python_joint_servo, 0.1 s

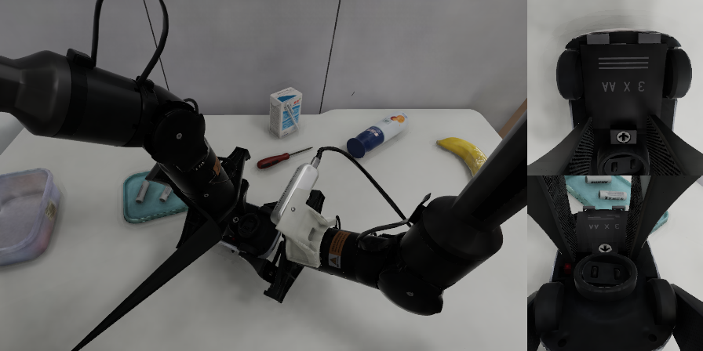R joints 46 113 -20 -6 -60 -18, 234 -17 69, 50 72 -48, 86 -45 23, 80. L joints -46 104 -60 -1 35 -108, 251 28 83, 14 -22 -97, 87 -44 23, 38. Camera 3 -15 465, 66 -2 -75, -2 -100 1
right.servo_j([0.805, 1.979, -0.358, -0.105, -1.051, -0.322])
right.gripper.move(0.080)
left.servo_j([-0.810, 1.818, -1.052, -0.024, 0.605, -1.887])
left.gripper.move(0.038)

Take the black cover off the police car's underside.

right.servo_j([0.804, 1.979, -0.358, -0.104, -1.051, -0.324])
right.gripper.move(0.038)
left.servo_j([-0.812, 1.827, -1.054, -0.021, 0.594, -1.886])
left.gripper.move(0.034)
